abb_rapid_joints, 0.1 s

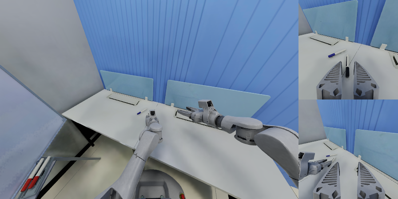R joints -78 -37 25 -145 48 -54 5, 520 -231 230, 82 34 -46, 38 -92 0, 75. L joints 53 -9 31 -102 -12 39 43, 608 8 66, 85 8 -53, 9 -100 0, 49. Base. Camera 54 23 664, 81 -1 -59, -1 -100 0
T_ROB_R: MoveAbsJ [-77.9,-37.2,25.0,-144.6,47.6,-54.4,4.6], vmax, fine, tool0;
T_ROB_R: g_MoveTo 74.7;
T_ROB_L: MoveAbsJ [53.0,-8.7,30.6,-101.9,-12.5,38.9,43.5], vmax, fine, tool0;
T_ROB_L: g_MoveTo 49.4;
Set_base [0.0,0.0,0.0];

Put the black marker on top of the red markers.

T_ROB_R: g_MoveTo 76.2;
T_ROB_L: MoveAbsJ [52.0,-9.0,30.4,-99.8,-12.4,37.9,43.4], vmax, fine, tool0;
T_ROB_L: g_MoveTo 44.6;
Set_base [-0.1,0.3,0.0];
